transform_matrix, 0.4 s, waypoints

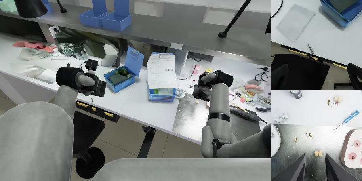R 553 -290 50, 40 -13 -91, -35 -94 -1, 30. L 510 263 160, 61 10 -79, -6 -98 -18, 89. Base. Camera 65 61 605, 70 0 -72, 0 -100 0
right matrix: 0.849 -0.351 0.396 0.553 -0.324 -0.936 -0.135 -0.290 0.418 -0.014 -0.908 0.050; gripper: 0.030
left matrix: 0.789 -0.065 0.610 0.510 -0.161 -0.981 0.104 0.263 0.592 -0.181 -0.785 0.160; gripper: 0.089
base: 0.000 0.000 0.000

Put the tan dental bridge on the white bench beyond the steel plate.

right matrix: 0.843 -0.378 0.382 0.550 -0.345 -0.926 -0.154 -0.293 0.412 -0.002 -0.911 0.042; gripper: 0.031
left matrix: 0.789 -0.066 0.611 0.510 -0.161 -0.982 0.102 0.263 0.593 -0.179 -0.785 0.160
